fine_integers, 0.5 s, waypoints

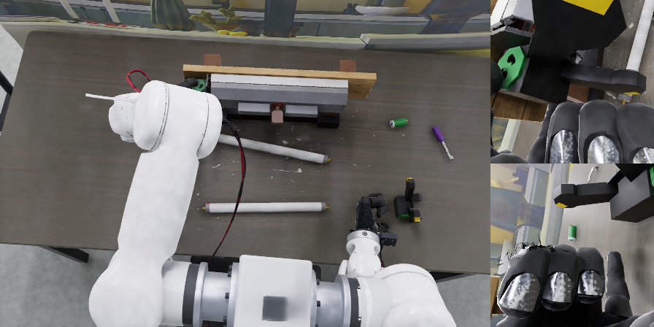R 295 -339 46, 24 -76 -60, -96 -28 -4, 62, tips -24 -116 208, -15 -193 202, 2 -128 109, 15 -127 98, 24 -125 89. L 505 192 236, 75 -66 0, 0 -1 -100, 51, tips -28 124 197, -18 188 193, -18 123 105, -6 123 92, 0 126 80. Camera -41 48 1253, 34 1 -94, 7 -100 1
29519,-33880,4613,19296,-14797,9973,6247,-2425,-11612,20798,-1467,-19319,20243,230,-12832,10936,1512,-12720,9793,2433,-12514,8938,50523,19249,23597,-7857,17124,-17239,5136,-2786,12443,19739,-1826,18796,19293,-1817,12271,10485,-615,12301,9242,-31,12601,8011

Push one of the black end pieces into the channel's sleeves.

29460,-33926,4591,19287,-14831,9959,6410,-2377,-11603,20807,-1423,-19274,20238,230,-12832,10936,1508,-12721,9788,2432,-12514,8937,50458,17440,23597,-7803,17039,-17312,688,-2796,12446,19738,-1840,18815,19297,-1818,12271,10484,-603,12297,9256,-31,12601,8010
